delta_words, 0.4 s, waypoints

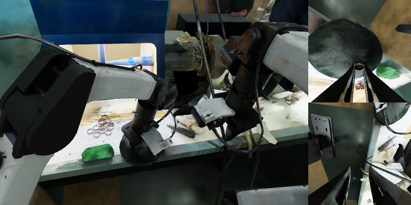R 213 358 302, 1 100 0, -33 1 94, 44. L -16 511 359, -16 99 2, -69 -9 -72, 22. Camera 549, 6 67 74, 100 -9 0

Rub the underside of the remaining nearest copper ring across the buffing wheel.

R open 1 L right 11 up 1 away 7 tipaway 2 cw 1 tipright 2 close 3
